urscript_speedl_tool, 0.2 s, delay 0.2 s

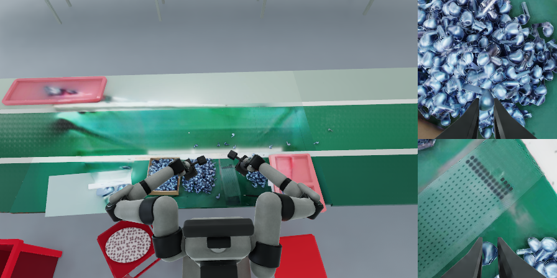R 138 1203 550, -32 93 20, 56 1 83, 13. L -109 1170 510, 29 95 15, 43 1 -90, 13. Camera 1260, -2 85 53, 100 2 0

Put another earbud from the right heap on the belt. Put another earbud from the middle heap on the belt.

speedl(in_tool([0.075, 0.022, 0.031, -0.09, 0.15, 0.12]), a=5) # right
rq_move(232) # right
speedl(in_tool([0.017, -0.077, 0.007, 0.06, 0.08, -0.17]), a=5) # left
rq_move(235) # left
